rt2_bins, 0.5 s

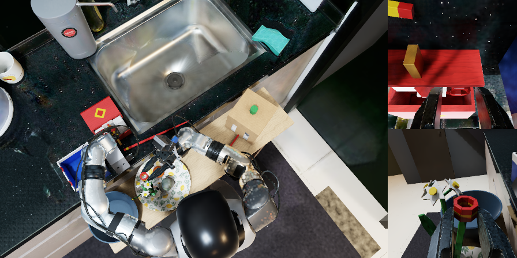R 212 127 69, -44 90 7, 88 44 -19, 23. L 387 228 35, 46 15 -88, -28 96 1, 34. Camera 4 45 1070, 29 -10 -95, -33 -95 0

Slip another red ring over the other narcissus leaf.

0 128 128 125 128 128 128 255 128 128 128 128 128 128 255
